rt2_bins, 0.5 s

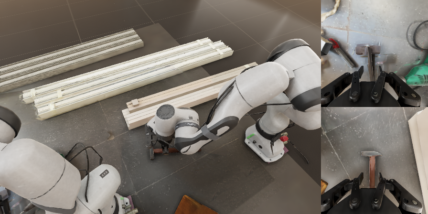R 153 93 78, 0 -1 -100, 93 -36 0, 55. L 212 911 76, 1 -2 -100, 19 -98 2, 55. Camera -158 260 979, 51 -23 -83, -42 -91 0

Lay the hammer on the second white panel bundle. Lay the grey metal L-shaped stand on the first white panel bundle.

0 129 131 108 128 128 126 93 128 128 106 128 128 128 97
